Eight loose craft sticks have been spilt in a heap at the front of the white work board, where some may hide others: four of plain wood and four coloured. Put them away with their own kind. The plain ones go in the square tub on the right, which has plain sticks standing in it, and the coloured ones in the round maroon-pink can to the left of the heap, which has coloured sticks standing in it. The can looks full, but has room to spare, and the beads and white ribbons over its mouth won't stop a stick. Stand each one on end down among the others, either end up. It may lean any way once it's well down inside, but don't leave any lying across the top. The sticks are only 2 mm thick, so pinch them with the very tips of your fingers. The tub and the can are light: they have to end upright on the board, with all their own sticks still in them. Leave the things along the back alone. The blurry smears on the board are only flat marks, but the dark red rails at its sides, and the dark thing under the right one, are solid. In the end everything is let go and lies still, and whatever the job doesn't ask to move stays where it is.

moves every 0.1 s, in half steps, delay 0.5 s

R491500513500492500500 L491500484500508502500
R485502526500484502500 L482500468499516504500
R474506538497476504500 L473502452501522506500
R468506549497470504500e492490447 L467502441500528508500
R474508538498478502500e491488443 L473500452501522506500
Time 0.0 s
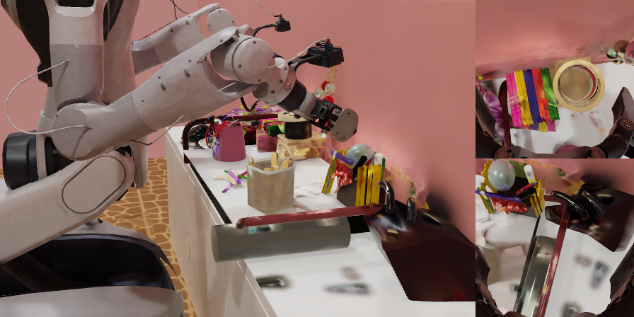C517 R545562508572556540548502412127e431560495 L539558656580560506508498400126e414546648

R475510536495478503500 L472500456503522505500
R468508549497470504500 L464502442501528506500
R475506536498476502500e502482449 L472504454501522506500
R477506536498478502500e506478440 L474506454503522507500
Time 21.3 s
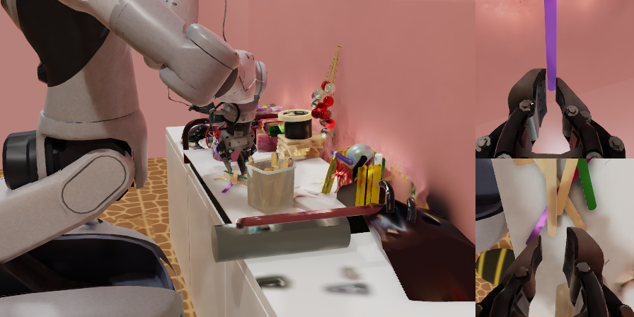C517 R496607572493596526597501523022e482529483 L500560648570531564432501573007e471465612

R500512500 L500558498
R500508500 L502550498
R502504500500500500495 L502536498
R502504500500500500495 L500524498
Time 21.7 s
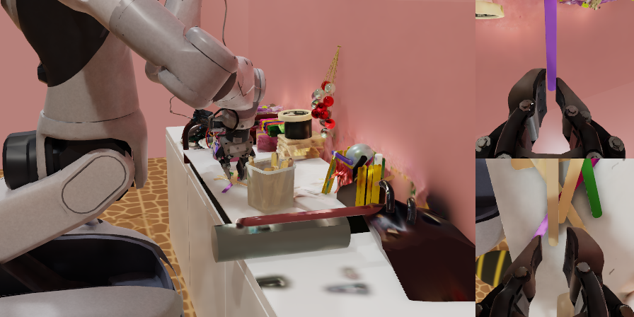C517 R496611572493596526597501523022e482530484 L500572648569531565432501573007e473475612

R502502500500500500494 L500512498500500502514e502510511
R502500500500500500494 L500504498500500502514e502502511
R502500500500500500494 L500502500498500500509
R502500498500500500495
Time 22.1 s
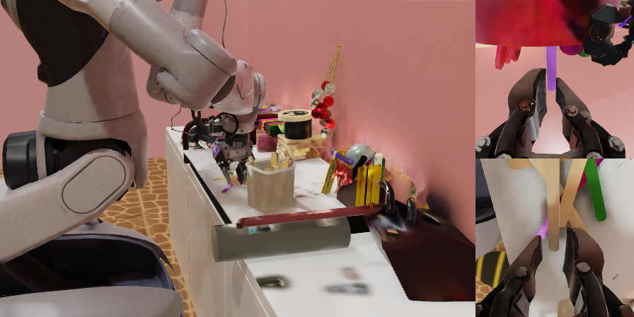C517 R496612572493596526597501523020e482531484 L501580648569531565431501573007e473483612

R500500498500500500495
R500500500500502498495
R500500500500502498495
R498500500500500500495
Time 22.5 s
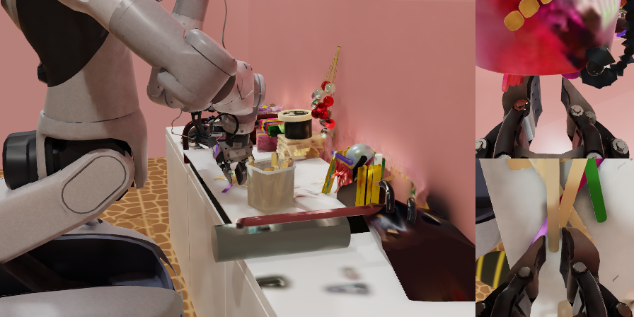C517 R496613573492596526597502523012e482531485 L501582648569532565432501573020e473485613

R500492500500500500507 L496492497497500506500
R500484500 L495482495492500509500
R504468501 L495466493485500513500
R506458501 L494458491480500519500
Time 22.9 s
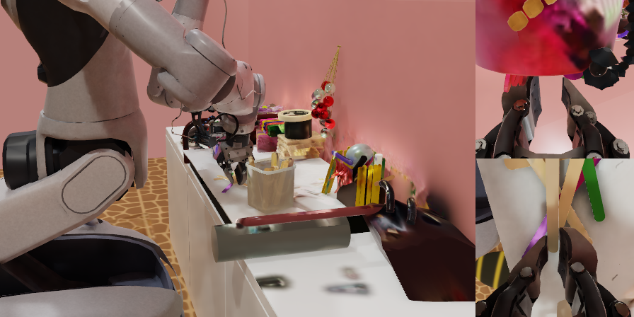C517 R496613573493596526598501522009e482531484 L501582648569532564432501573020e473484613

R507456503 L494450491480500521500
R506458503 L494448491480500519500
R506474501 L499466494490500510500e487438536
R506490501 L504484499e496482522
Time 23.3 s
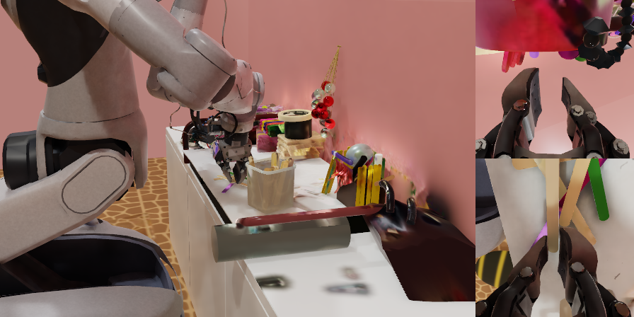C517 R495610572492596525597502522010e482530484 L499579647567541562432500573020e473476615

R504498501 L500498498
R504496501
R504498501
hold
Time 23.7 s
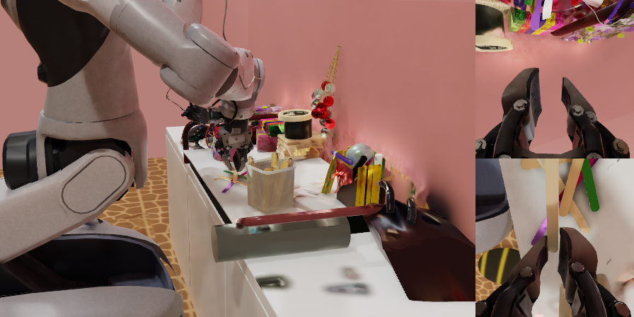C517 R496603573493596526597502522010e483528483 L498571646561556557432500573020e471460620

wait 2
R508480491494498499500
R512460482490494498500
R523430476485492495500
R529412465479490492500
R538404461478488490500
R539408457478488490500e538420503
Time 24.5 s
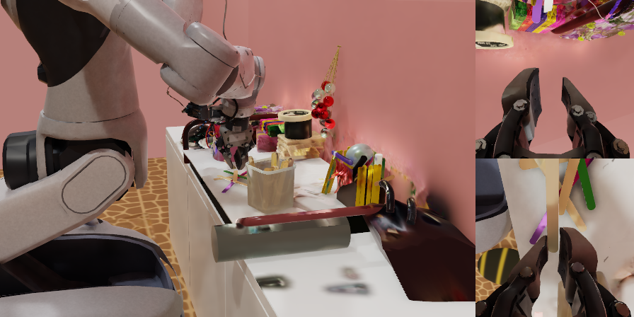C517 R496602571493597523597502522010e484527483 L498571645560556556432500573020e471458622

R544420452474488489500e546382507
R550430440468486486500
R550446440469486484500
R546460444469486484500
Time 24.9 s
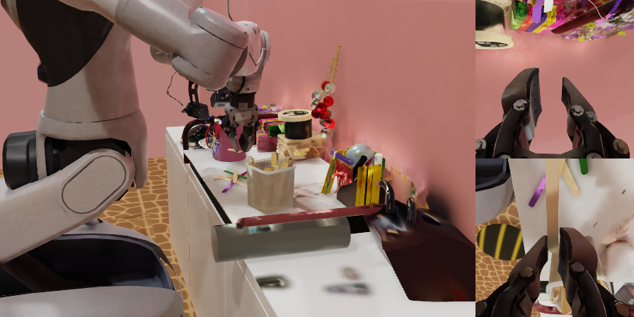C517 R501586564495600508596502529010e489517483 L498571645560556556432500573020e471458622

R538472450469486484500e511400537
R535476456469486482500e507412546
R530480463469486482500
R523484468469486484500
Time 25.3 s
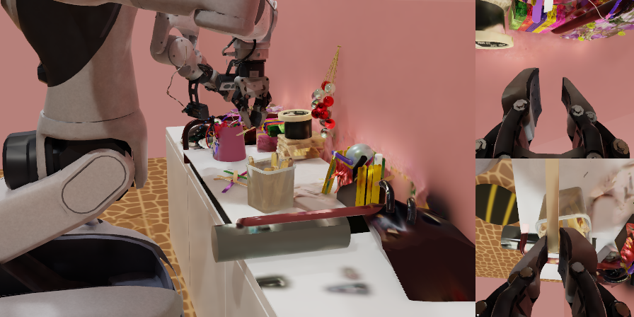C517 R509571554503599489593501538010e496497486 L498571645560556556432500573020e471458622

R517488475470488484500e497440567
R519488477471488482500e492442572
R518490479469486480500
R514492480471486480500
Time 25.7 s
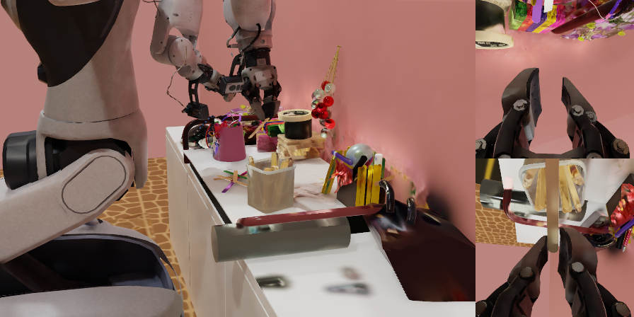C517 R516566545517593468588500547010e498479494 L498571645560556556432500573020e471458622

R508496489484492489500e485466554
R508494489486494489500e484468552
R513490486481490484500
R507494487482490488500
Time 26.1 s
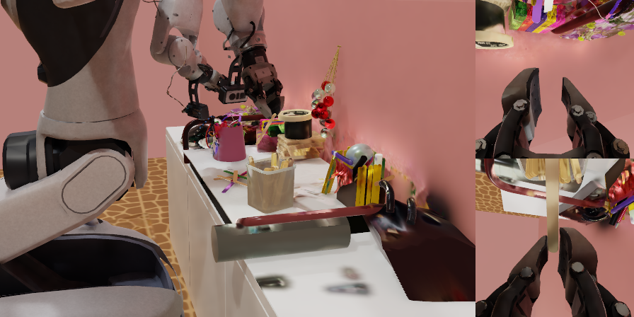C517 R518563541532582452583500556010e497469507 L498571645560556556432500573020e471458622

R504498489482492488500e481486555
R507498487481490484500e474484568
R510492490483490484500
R505496493491496494500
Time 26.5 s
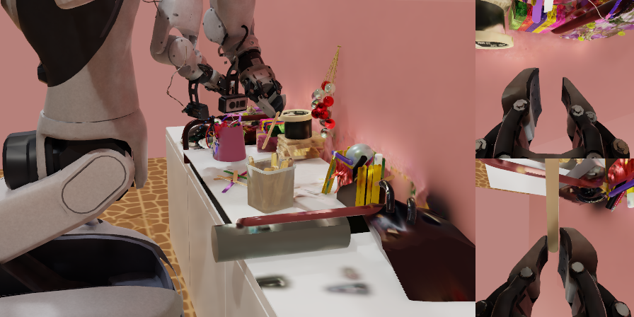C517 R520562540544571445579499561010e494464518 L498571645560556556432500573020e471458622

Re493496513
R500502498e494496509
hold
hold
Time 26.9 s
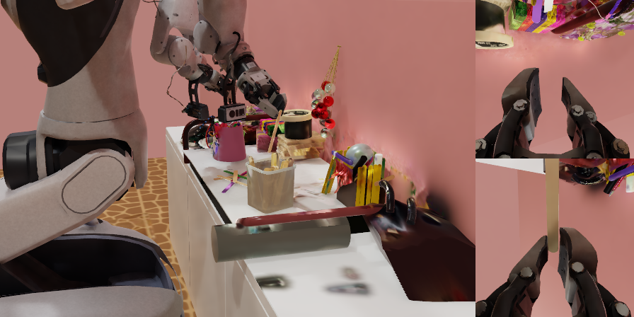C517 R521561538554559440575499566010e491463528 L498571645560556556432500573020e471458622

hold
hold
hold
hold
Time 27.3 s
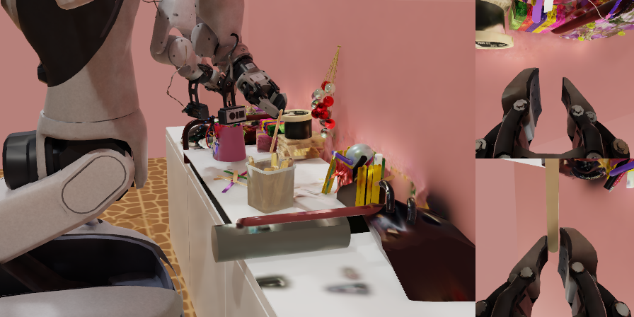C517 R521561538554558439575500567010e490463530 L498571645560556556432500573020e471458622

hold
R500516500
R500530500
R498554502e492526541
R498568502e490536551
R498568502
R496572501
R491566504
R491556502
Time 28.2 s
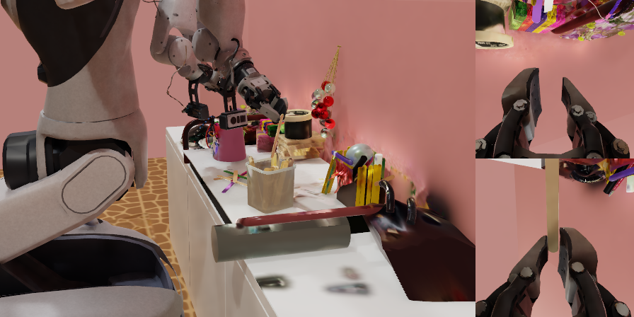C517 R522569538554559440575499566010e490467534 L498571645560556556432500573020e471458622

R495540503
R496526501
R498512500500500500514
R498506500500500500512
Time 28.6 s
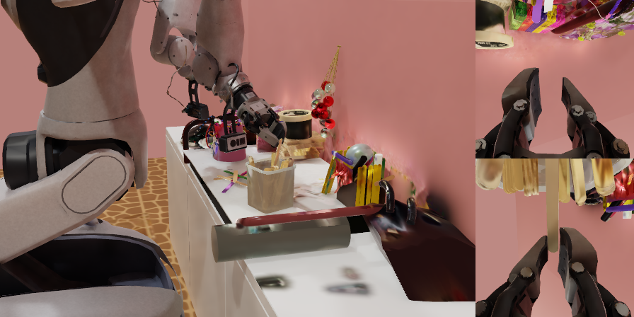C517 R521580539554558439575500566010e489475540 L498571645560556556432500573020e471458622

R500502500500500500507
hold
hold
hold
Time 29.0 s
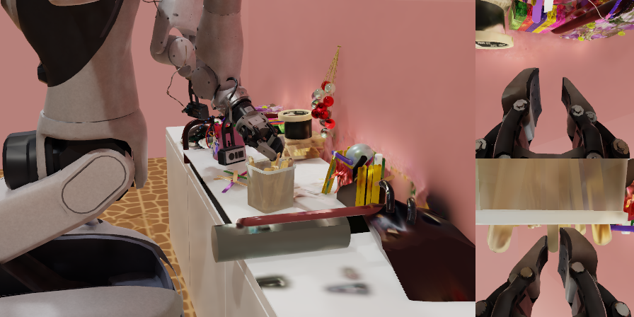C517 R521586539554558439575500566017e489481541 L498571645560556556432500573020e471458622

R495486503505498505500
R493470507512500511500
R491452513519502516500
R488444518524504521500
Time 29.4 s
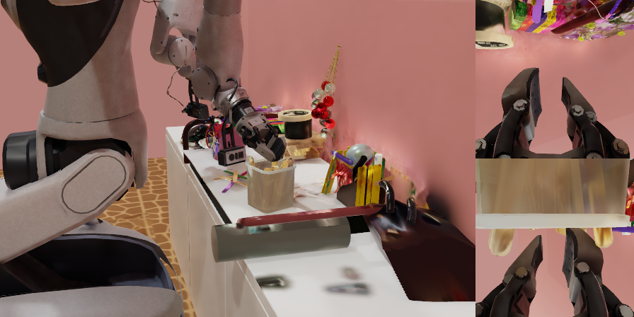C517 R521586539554558439575500566020e490479540 L498571645560556556432500573020e471458622

R484464528527510519500
R483488535525516517500
R473514546523518517500
R475528554524518515500
R478526541516512511500
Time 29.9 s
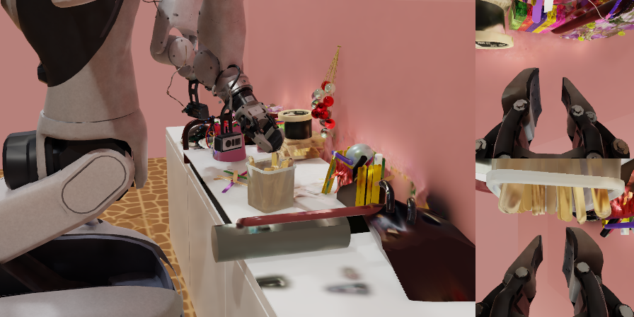C517 R518578542544573448576500564020e491470533 L498571645560556556432500573020e471458622

R478528541514514511500
R472536552518518512500
R478530541517514509500
R478528539518514510500
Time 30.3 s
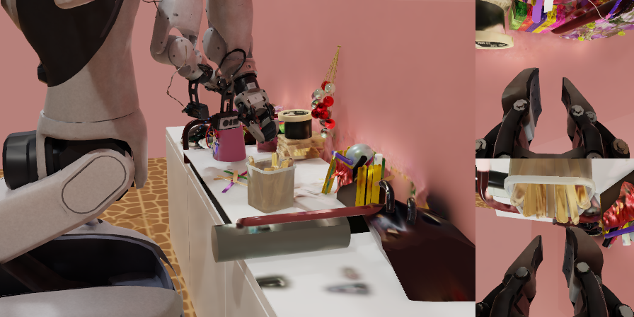C517 R514580549530585456583500556020e492468528 L498571645560556556432500573020e471458622

R475532544524520511500
R473534544526522513500
R476532538526522513500
R481528533527522509500
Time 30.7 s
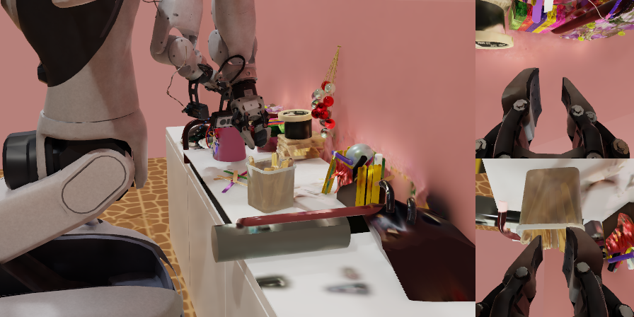C517 R509587559518592464589500546020e494474527 L498571645560556556432500573020e471458622

R482526529527522509500
R483524523527520509500e514532450
R484522519527522507500e513534443
R482518519529522508500
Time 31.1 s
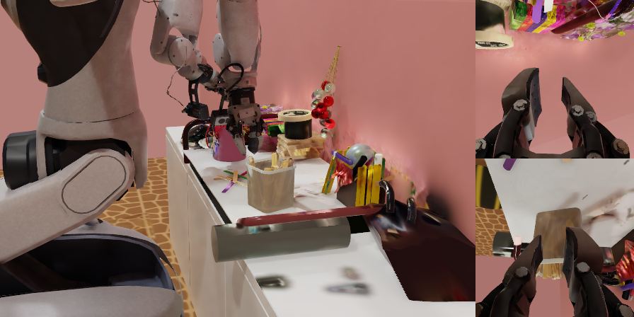C517 R504593566507597479594500533020e496478524 L498571645560556556432500573020e471458622

R482516517529520508500
R487514514527520505500
R488514510528522503500
R486514511518514501500
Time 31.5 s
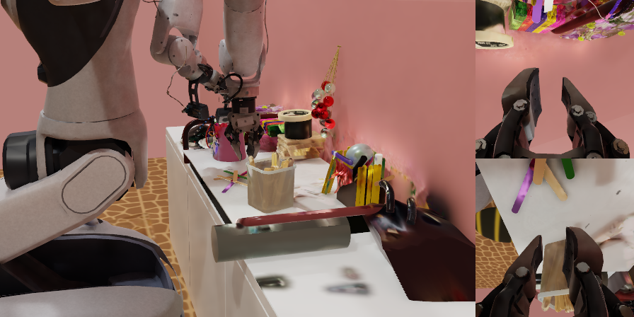C517 R502598571501600498598499517020e498483515 L498571645560556556432500573020e471458622

R484516509508506502500
R487512514506502501500
R489510512504502503500
R494510511504502501500
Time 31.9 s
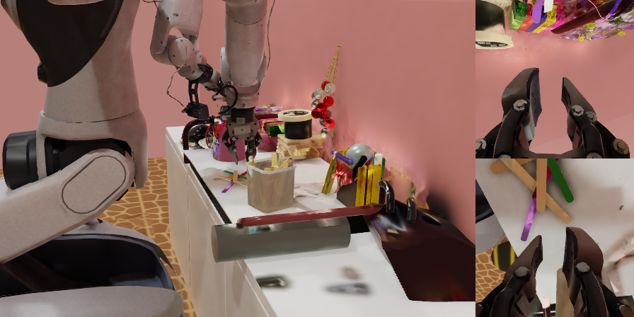C517 R501601575500598520600500502020e499488506 L498571645560556556432500573020e471458622

R496510511504504501500e499518494
R494510509504504501500
R495506507
R497502504
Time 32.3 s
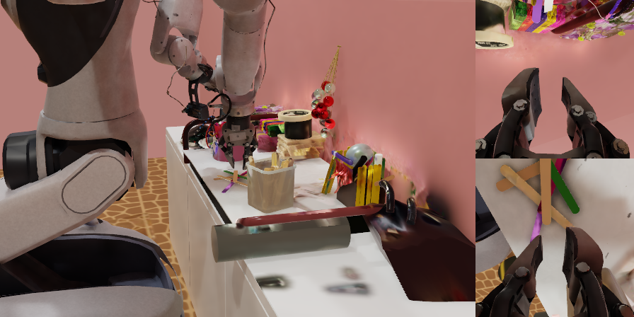C517 R498604577499597524600501499020e499492504 L498571645560556556432500573020e471458622

hold
hold
hold
R500508502
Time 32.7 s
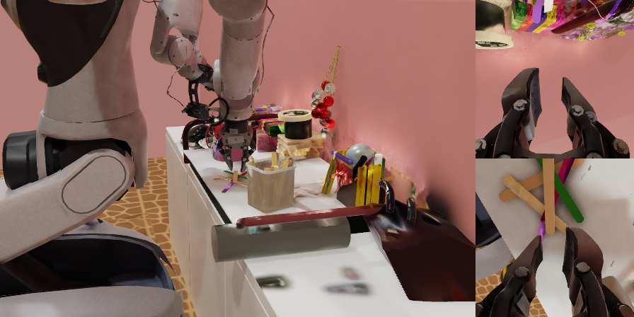C517 R497606578500597526600501496020e499494504 L498571645560556556432500573020e471458622

R498516502
R496524501
R496526499
R498522498
R498518498
R498512500
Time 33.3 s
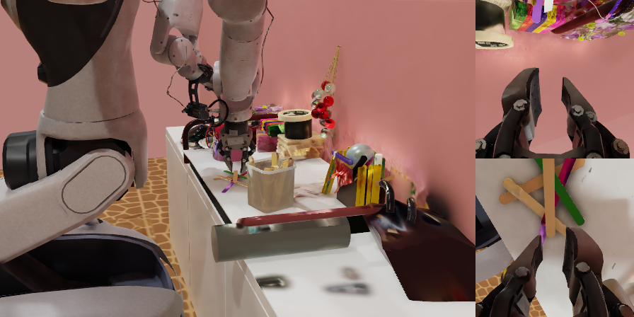C517 R497608579500596527600501496020e499496504 L498571645560556556432500573020e471458622

R498508500
R500506500
R498504498
R498502498502500500495
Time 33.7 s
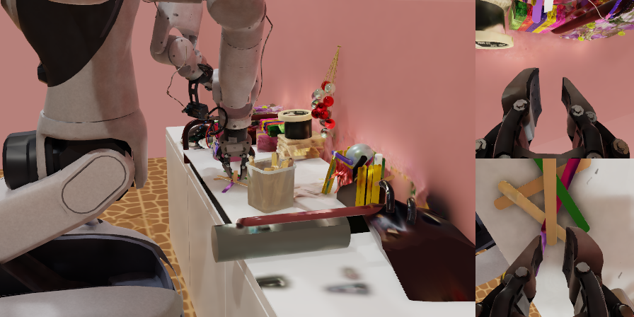C517 R497612579500596527600501496020e499498505 L498571645560556556432500573020e471458622

R498502498502500500495
R496502497500500500494
R496502499500500500494
R498500498500500500494
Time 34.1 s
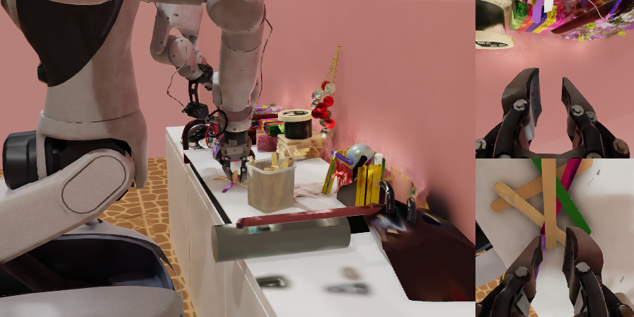C517 R497613579500596527600501496020e499499506 L498571645560556556432500573020e471458622

R498500498500500500495
R500500500500500500495
R502500500500500500495
R502500500500500500495
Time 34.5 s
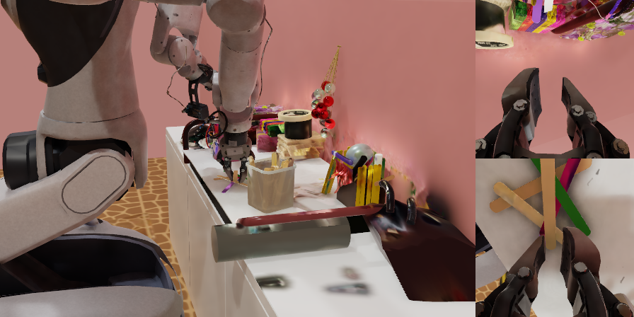C517 R497613579500596527600501496012e499499505 L498571645560556556432500573020e471458622

R502500500500500500495
R502492500500500500507
R500484500
R500468500
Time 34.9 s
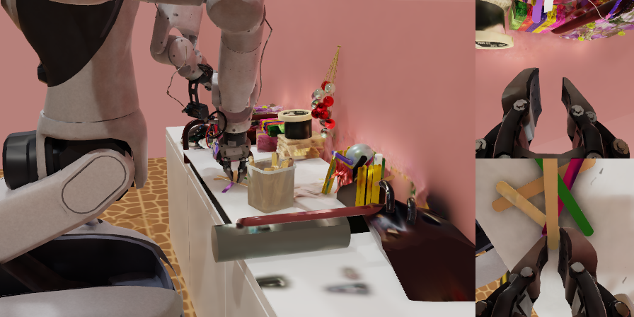C517 R497613579500596527600501496009e499499505 L498571645560556556432500573020e471458622

R502458502
R504456503
R502460502e500486480
R500476502e499498485
R499490504
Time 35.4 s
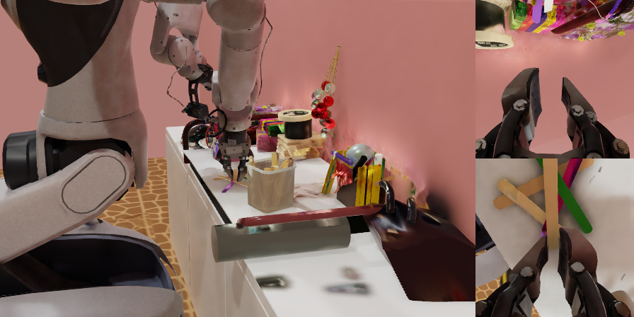C517 R497611578500596527600501496009e499497504 L498571645560556556432500573020e471458622

R498496502
hold
hold
hold
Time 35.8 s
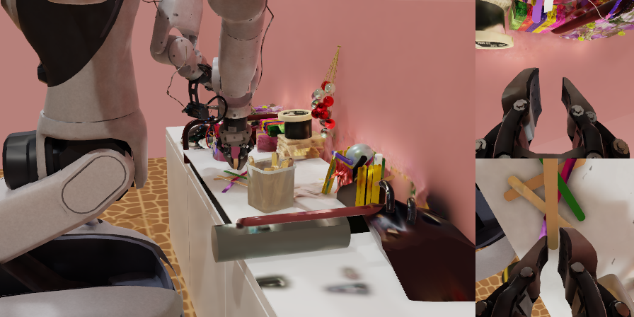C517 R497604579500596527600501496009e499494502 L498571645560556556432500573020e471458622

hold
R505482493494494499500 L500502500495494503500
R511466484490488500500 L500502500493488507500
R520446481486482499500 L504498501490482508500
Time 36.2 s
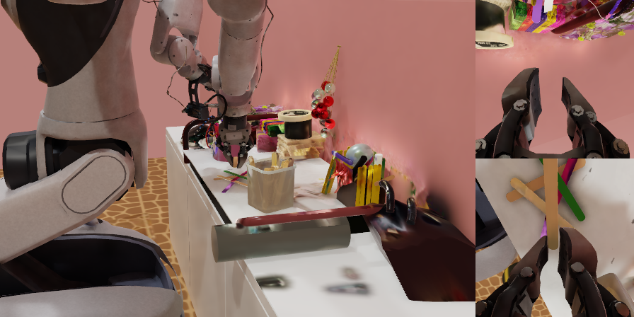C517 R497603579500596527600501496009e499493501 L498571645560556556432500573020e471458623

R523438476484480497500 L504498499486480509500
R522442480486482497500 L507496497486482508500
R521444476486482497500 L504496499486482508500
R524440472485480495500e496466491 L504498499486480509500
R523446476487482495500e496474491 L506496499488482508500
R523452474485480495500 L507496497485480505500e488488540
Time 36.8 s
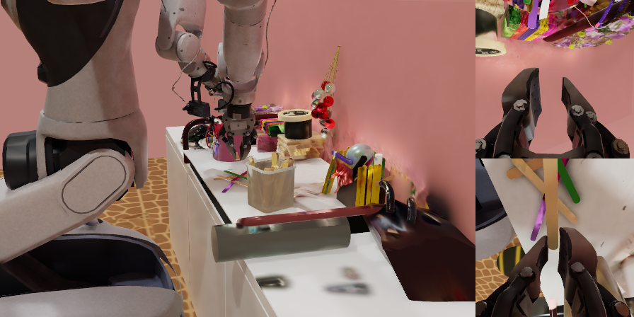C517 R500593573497599516600501509009e499485501 L497572646547566558423500563020e469454627

R528450463481476494500 L502498498480476508500e487488548
R523464476487484495500 L504498499487484506500
R523472474487484493500 L506512481487482504500
R526470462481474492500 L497530461480474508500
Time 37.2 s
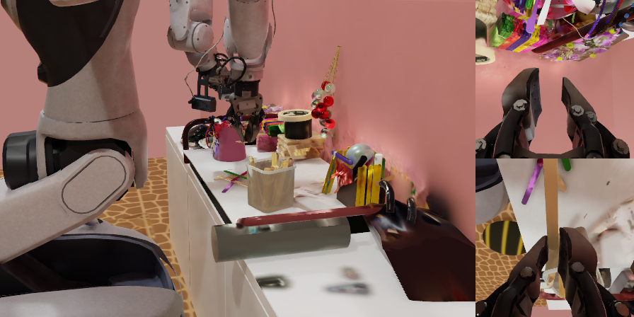C517 R504583568498600505598501522009e498478500 L497572646536573558416499554020e467450633

R527474467482476490500 L502540449480478506500
R519482477485482491500e498492502 L500544445483482505500
R514486478487482493500e500496502 L495548440485482505500
R506492489493488497500 L500532459489488502500
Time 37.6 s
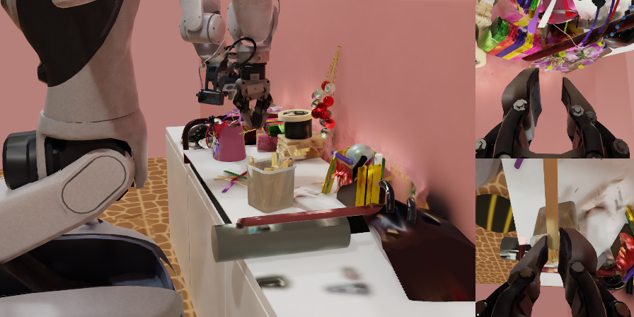C517 R508575562501600494593501536009e497472500 L496573645523581554409500541020e466450638

R509494485491486494500 L500534459489488502500e509538508
R512492480485480491500 L497542451485482503500e510548510
R512490480485482491500 L496546448483482503500
R512490480486478489500 L497546451479480502500
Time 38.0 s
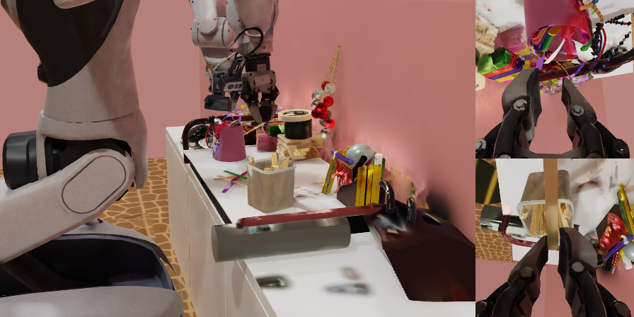C517 R513570556509598483587500550009e496469501 L496582634512588545403500525020e468456639

R515490476483472484500 L496548446475474503500
R512492478483472484500 L497544453475472501500
R510492482483472484500 L497540461476472499500
R509492483483470482500e491474525 L496536469476472499500
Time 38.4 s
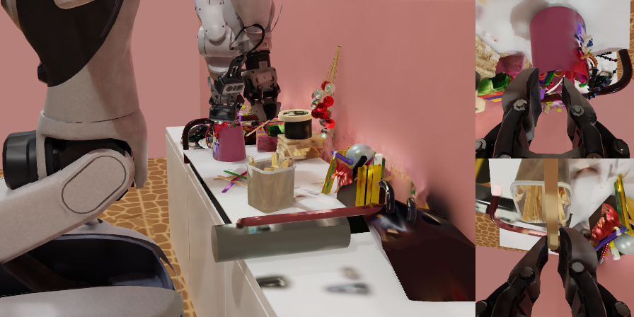C517 R516568552517596477580500560009e496467503 L495589625506592538401500515020e470465639

R507494485483470482500e489472526 L497532475476472499500
R507494485485472481500 L498526479476472497500
R505494485487472481500 L498522481476470495500e482532550
R503496486487472481500 L497520485474470495500e478532553
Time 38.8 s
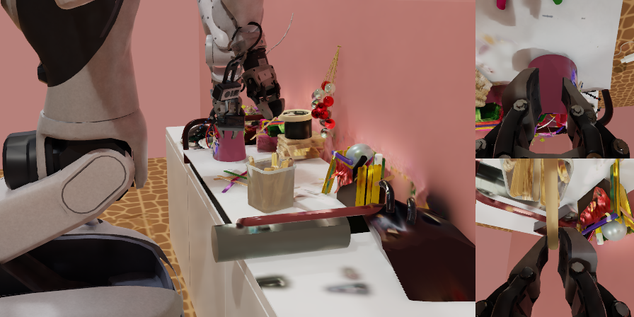C517 R519566548534589471567499575009e495464505 L494598615500598521400500496020e471472643

R505496487488472479500e490480533 L495520483474472495500
R502498488490472480500e486478538 L494518487477472493500
R505496487490472480500 L494518487479474492500
R502498488492484488500 L493512493487484495500
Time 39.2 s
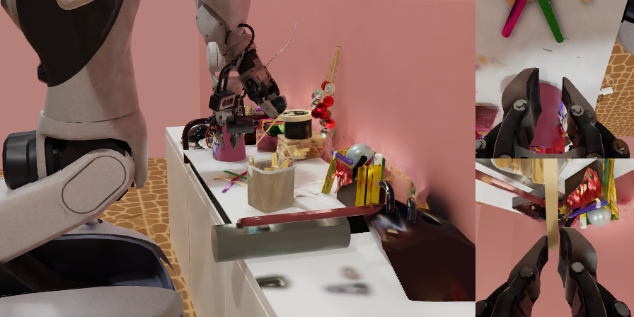C517 R522564546553580472549499587009e493460509 L495604610500600503403501475020e468478650

R500500490496488491500 L494510491488488498500
R503498494497482485500e487486536 L498510489487484493500
R500502488494482487500e483484546 L495512493487482493500
R502498490494488491500 L493508495493490497500
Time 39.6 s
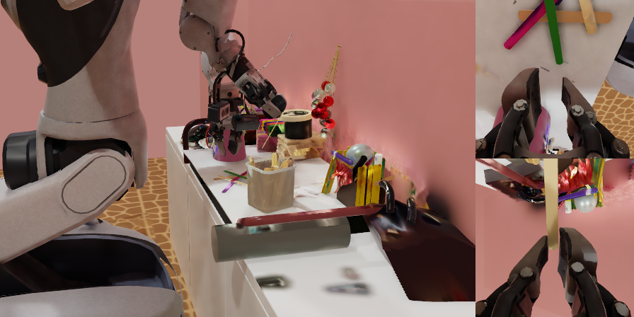C517 R523563544571568480529499596009e492458515 L494608607508599485411500455020e464484659

R504498489496484487500 L494506497
R505496493498474479500 L497504495e495510505
R497504485494486489500e491502537 L498502498
R494508489e488494530
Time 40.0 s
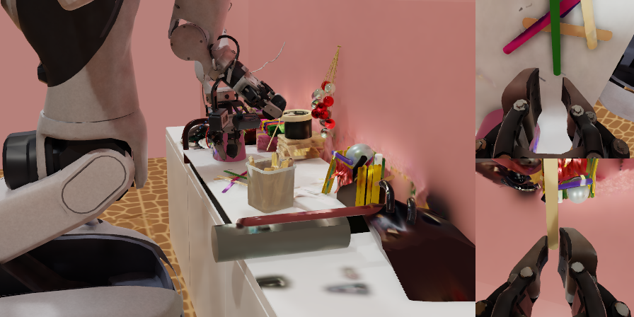C517 R524563544578561487518498598009e491457518 L494609605514597478416500446020e462486662

hold
hold
hold
hold
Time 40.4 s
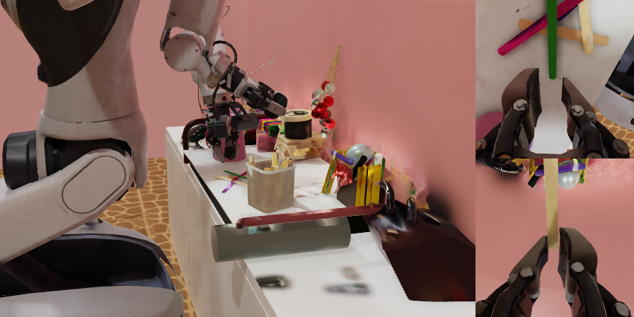C517 R524562542585553495506499600009e490457523 L494610605514596478416500445020e461488664

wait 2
R500514500 L500508500
R500528500 L500518498
R498550500 L500524498
R496564499e509554536 L498524498
R494570499e507560538 L498520500
R492570500 L498516498
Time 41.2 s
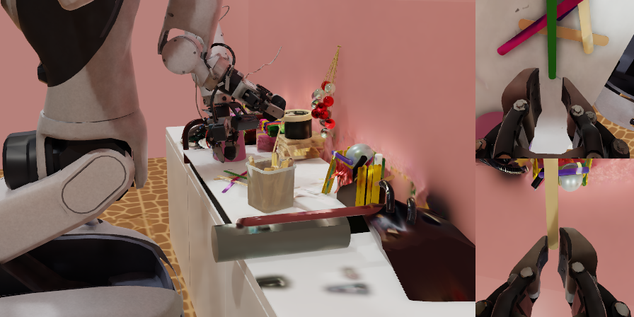C517 R524564542585552495506499600009e489460527 L494611605514596478416500445020e461490663

R492560498 L498512498
R492554500 L498510498
R496536499 L498506500
R496524499 L500504500
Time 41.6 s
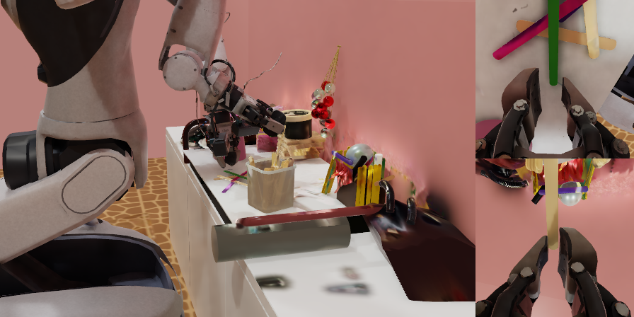C517 R524574542585552495506499600009e491468531 L494615605514596478417500445020e461492662

R498512500500500500514 L500502500498500502495
R498506502500500502512 L498502500498500502495
R500502502500500500507 L498502500500500500494
L500502502500500500494
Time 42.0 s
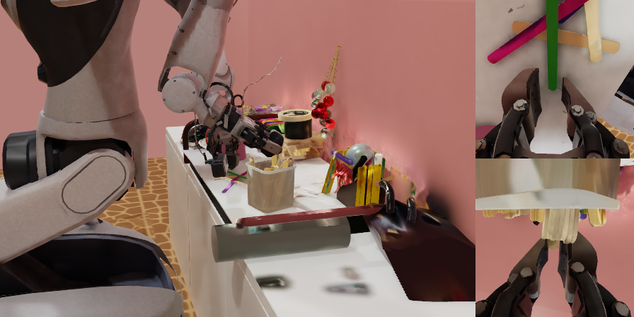C517 R523584542585552495506499600009e492477534 L494617605514596478416500445020e461493662

L500502502500500500494
L500502502500500500495
L500502502500500500495
L500500500500500500495
